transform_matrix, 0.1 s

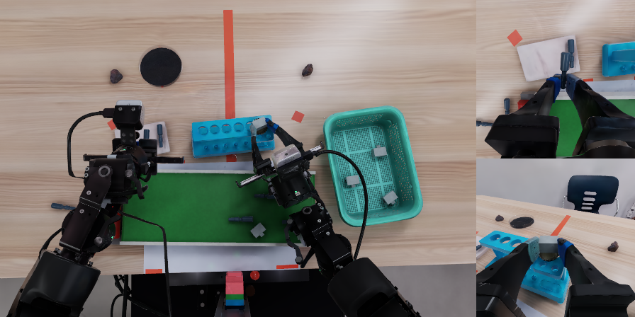R 342 -54 94, 92 40 -5, 40 -92 0, 23. L 315 159 70, 40 -6 -91, -6 -100 4, 7. Camera 159 3 856, 16 -2 -99, -3 -100 1
right matrix: 0.050 0.399 0.916 0.342 0.022 -0.917 0.399 -0.054 0.998 0.000 -0.055 0.094; gripper: 0.023
left matrix: 0.913 -0.062 0.404 0.315 -0.040 -0.997 -0.063 0.159 0.407 0.042 -0.913 0.070; gripper: 0.007

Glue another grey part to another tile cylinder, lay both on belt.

right matrix: 0.055 0.399 0.915 0.341 0.023 -0.917 0.398 -0.054 0.998 -0.001 -0.060 0.092; gripper: 0.013
left matrix: 0.884 -0.123 0.451 0.312 -0.085 -0.991 -0.104 0.158 0.460 0.054 -0.886 0.077; gripper: 0.000
